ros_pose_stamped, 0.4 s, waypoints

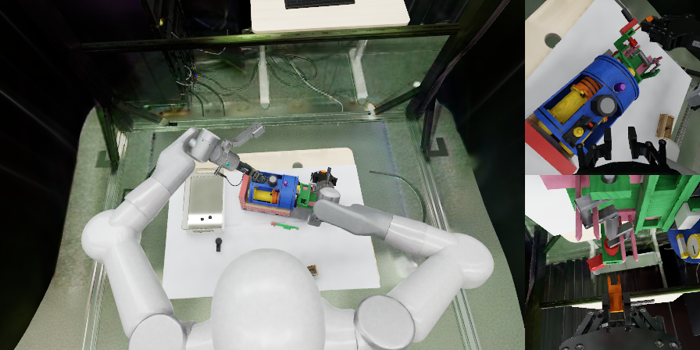R 509 -219 211, 69 -16 -71, 26 97 3, 15. L 490 0 261, -4 -63 -78, -73 -51 45, 21. Camera 30 4 1229, 43 -1 -90, -6 -100 -2
right_pose: {position: {x: 0.5086, y: -0.2190, z: 0.2114}, orientation: {x: 0.125, y: 0.915, z: -0.036, w: 0.381}}
right_gripper: {position: 0.0152}
left_pose: {position: {x: 0.4897, y: -0.0001, z: 0.2607}, orientation: {x: 0.861, y: -0.384, z: 0.115, w: 0.314}}
left_gripper: {position: 0.0205}

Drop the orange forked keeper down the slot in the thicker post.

right_pose: {position: {x: 0.5106, y: -0.2189, z: 0.1979}, orientation: {x: 0.125, y: 0.915, z: -0.040, w: 0.382}}
right_gripper: {position: 0.0000}
left_pose: {position: {x: 0.4896, y: -0.0004, z: 0.2606}, orientation: {x: 0.861, y: -0.384, z: 0.115, w: 0.314}}
left_gripper: {position: 0.0197}
